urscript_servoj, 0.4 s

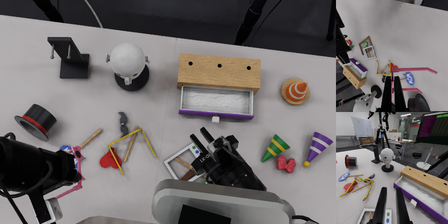R joints -25 -43 73 -89 106 38 49, 280 -46 130, 72 65 -23, 67 -74 -1, 16. L joints 3 80 -25 -131 -104 -45 31, 142 226 188, -6 -46 -88, -46 80 -39, 4. Camera 129 11 934, 24 3 -97, 13 -99 0
servoj([-0.4283, -0.7541, 1.2718, -1.5575, 1.8494, 0.6636, 0.8493]) # right
rq_move(208) # right
servoj([0.0512, 1.3975, -0.4371, -2.2830, -1.8169, -0.7880, 0.5411]) # left
rq_move(244) # left

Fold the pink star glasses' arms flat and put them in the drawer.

servoj([-0.6857, -0.7967, 1.5154, -1.3871, 2.2937, 0.8802, 1.2731]) # right
rq_move(238) # right
servoj([0.0700, 1.1950, -0.4251, -2.1355, -1.3682, -0.7048, 1.3677]) # left
rq_move(255) # left
